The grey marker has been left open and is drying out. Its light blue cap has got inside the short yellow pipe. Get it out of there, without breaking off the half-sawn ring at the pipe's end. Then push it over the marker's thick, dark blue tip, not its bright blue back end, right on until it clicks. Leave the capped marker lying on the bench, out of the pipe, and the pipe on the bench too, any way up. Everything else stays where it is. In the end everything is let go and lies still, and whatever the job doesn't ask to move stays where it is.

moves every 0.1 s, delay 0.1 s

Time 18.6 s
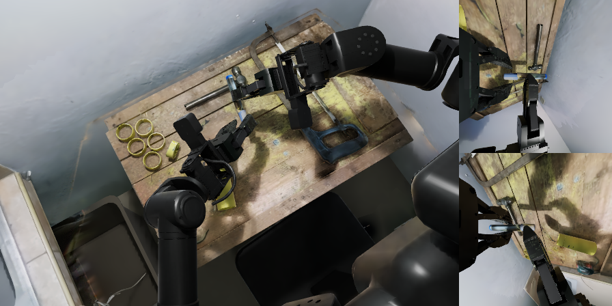C575 R503707344440579508425446462019e626658330 L509709329537554576575434511044e483663198

R502506499500500496490 L470477464
R503512497500499492490 L466479464
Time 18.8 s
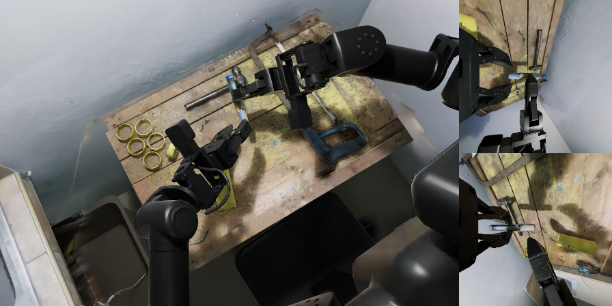C575 R503707344441580508424447462019e626657330 L505704323537554576575434510044e480659193

R505524490501498483490 L462481467e489473471
R507532486501498475490 L464483469e492474475
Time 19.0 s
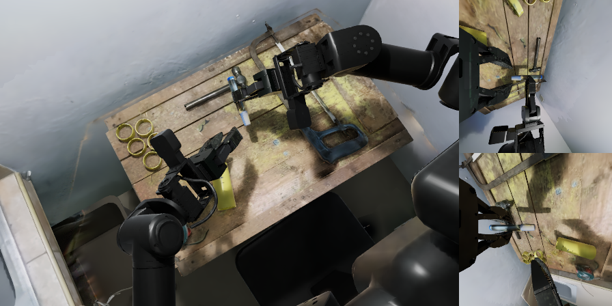C575 R505711344448585508420454461019e622657330 L498699316537554576575434510044e477653186

R505536482501497472490 L474489478
R504536483502496471490 L483495486
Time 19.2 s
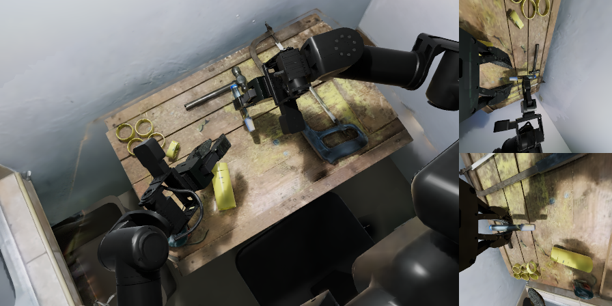C575 R508719341465593509413471460019e614656330 L492696310537554576575435510044e476648182

R503533485501496477490 L494499493
R501528488501497483490 L497501497
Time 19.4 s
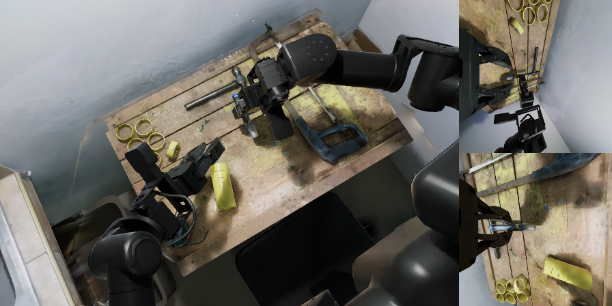C575 R509726338484598509410489458019e603654328 L489695308536554576575435510044e475646180

R502524494501499491490 L500502499
R500519494500499497490 L500502499
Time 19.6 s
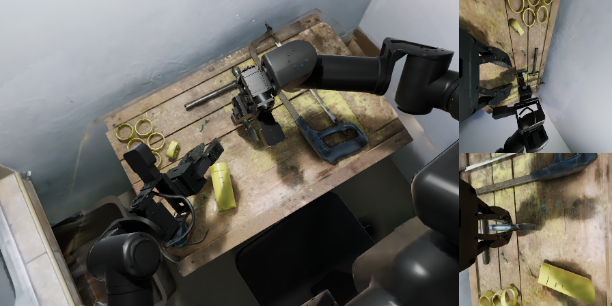C575 R510732337494599510410498457019e596652326 L489695308536554576575435510044e475645180

R501511497500500499526
R501505497500500499526e499497502
